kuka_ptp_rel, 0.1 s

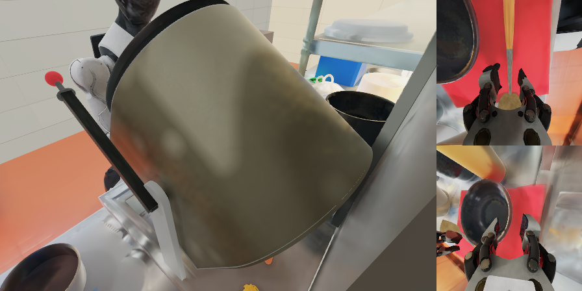R joints -69 -86 46 -100 -63 35 51, 430 87 204, 60 45 -66, 24 -89 -39, 45. L joints 141 26 -108 -111 50 -34 -5, 288 290 183, -3 -37 -93, -100 8 0, 35. Camera 919 -544 846, -52 60 -60, 76 65 0

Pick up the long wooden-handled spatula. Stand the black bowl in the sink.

R: PTP_REL {A1 0.15, A2 -0.34, A3 0.01, A4 0.73, A5 0.07, A6 -0.17, A7 -0.31}
R: GRIP(45.3)
L: PTP_REL {A1 0.70, A2 0.36, A3 -0.23, A4 0.07, A5 -0.03, A6 0.55, A7 0.06}
L: GRIP(36.1)
